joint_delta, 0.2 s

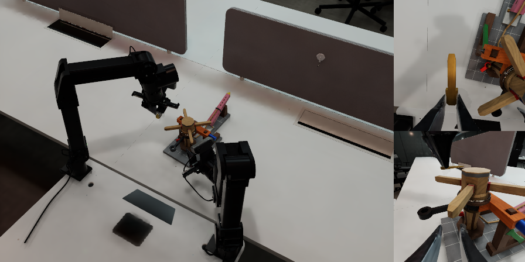R joints 35 94 8 82 -31 -5, 220 -41 106, 39 92 -7, 92 -40 1, 24. L joints -40 93 89 -77 -9 -46, 262 121 167, 16 2 -99, 12 -99 0, 15. Camera -491 -472 1125, 58 33 -74, 50 -86 0

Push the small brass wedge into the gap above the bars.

R501500498503506501501 L481485495509515640485
